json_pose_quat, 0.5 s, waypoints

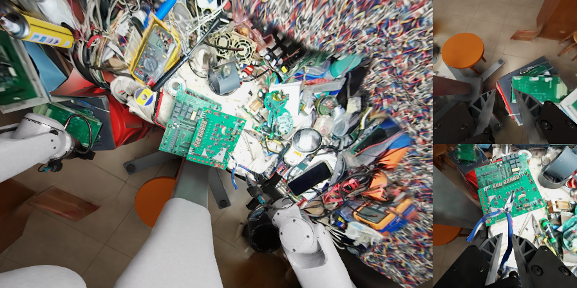R 179 -141 127, 8 46 -88, 98 -21 -2, 14. L 12 396 83, -47 -2 -88, -4 100 0, 32. Camera 414 100 770, -27 -15 -95, 42 -91 2
{"right": {"position": [0.179, -0.141, 0.127], "rotation": [0.159, -0.755, -0.610, -0.182], "gripper": 0.014}, "left": {"position": [0.012, 0.396, 0.083], "rotation": [0.245, 0.022, -0.969, 0.006], "gripper": 0.032}}

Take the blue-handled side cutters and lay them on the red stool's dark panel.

{"right": {"position": [0.225, 0.005, 0.143], "rotation": [0.210, -0.626, -0.730, -0.179], "gripper": 0.000}, "left": {"position": [0.134, 0.303, 0.141], "rotation": [0.231, 0.361, -0.899, 0.095]}}
